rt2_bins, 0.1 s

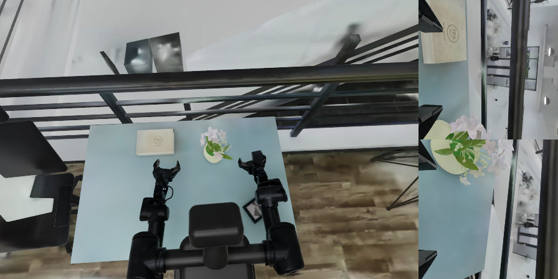R 455 -228 151, 80 11 -58, 15 -99 1, 107. L 465 213 151, 95 -17 -27, -16 -99 6, 100. Camera 56 7 1416, 37 -2 -93, -7 -100 -1

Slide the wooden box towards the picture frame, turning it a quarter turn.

0 128 128 128 128 128 128 0 131 132 126 118 135 137 105
